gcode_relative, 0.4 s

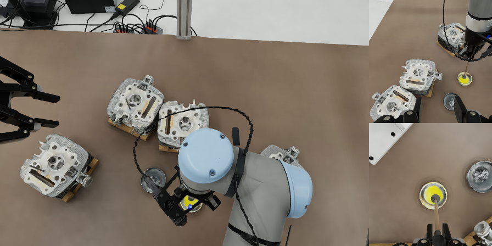R 296 -71 215, -1 -1 -100, 72 69 -1, 15. L 382 196 473, 18 -65 -74, -98 -16 -10, 44. Camera 210 -29 846, 40 -1 -92, 4 -100 3

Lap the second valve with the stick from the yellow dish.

T1 G91 G1 X62.4 Y6.1 Z42.6 A-3.1 B3.3 C-11.7 S0.0
T2 G91 G1 X0.0 Y0.0 Z0.0 A0.0 B0.0 C0.0 S44.0
